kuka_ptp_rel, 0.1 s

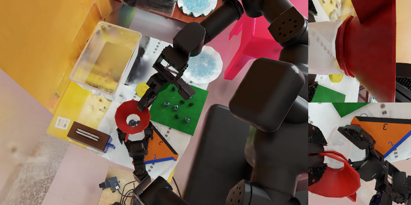R joints -43 -53 66 -116 36 -6 43, 407 -23 155, 28 59 -76, 33 68 65, 4. L joints -13 22 -38 -62 18 -23 -37, 442 7 40, 45 -87 -21, -89 -46 0, 71. Camera 252 300 1317, 10 -29 -95, -95 -32 0

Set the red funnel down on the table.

R: PTP_REL {A1 0.07, A2 -2.40, A3 -0.90, A4 -1.91, A5 -1.58, A6 0.21, A7 0.06}
R: GRIP(0.0)
L: GRIP(29.3)
